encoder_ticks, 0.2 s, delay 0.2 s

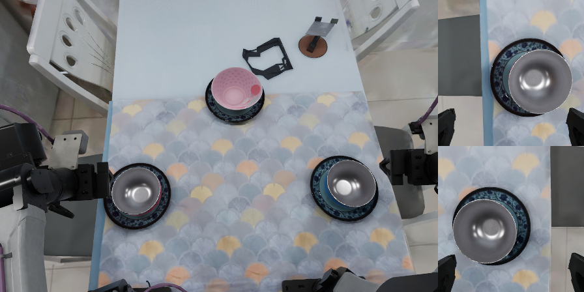R joints -41 84 78 -71 -17 -39, 253 -390 205, 35 7 -93, 1 -100 -7, 89. L joints 18 72 68 -68 10 16, 257 281 206, 34 -7 -94, -1 -100 7, 89. Camera 69 9 835, 37 -1 -93, -5 -100 -1
1576,3005,2933,1244,1860,1599,89,2252,2866,2823,1272,2164,2231,89

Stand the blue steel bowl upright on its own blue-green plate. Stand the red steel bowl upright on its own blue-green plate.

1576,3003,2945,1217,1860,1606,90,2251,2867,2836,1247,2168,2224,90
